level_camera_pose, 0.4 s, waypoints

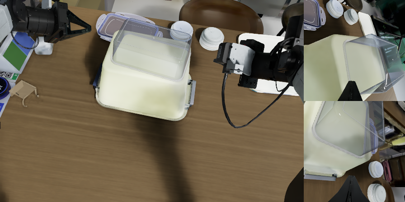R 203 498 469, -66 52 54, 11 -65 75, 0. L -125 497 557, 83 42 37, 55 -77 -34, 0. Camera 719, 7 82 57, 100 -8 0
R551624367434552554511435575000 L469624389583542537555423466000

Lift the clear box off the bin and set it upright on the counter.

R541631373425544549498424565000 L477633392589533530543418462000
